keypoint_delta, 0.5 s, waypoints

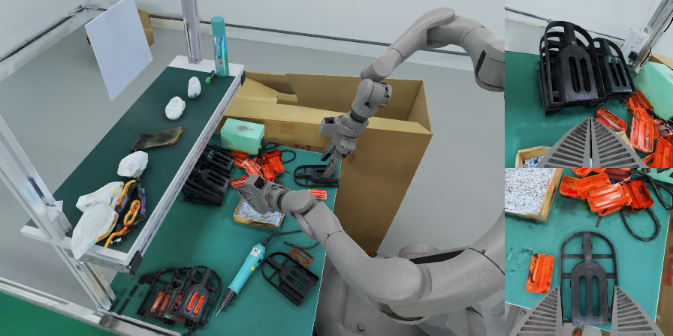R 267 919 902, -27 96 3, 3 -3 100, 70. L -38 920 788, -55 54 64, 56 -33 76, 0. Camera 983, 0 72 70, 100 0 0

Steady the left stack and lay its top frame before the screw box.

R337452475438471494439474503 L500500500500500500500500500
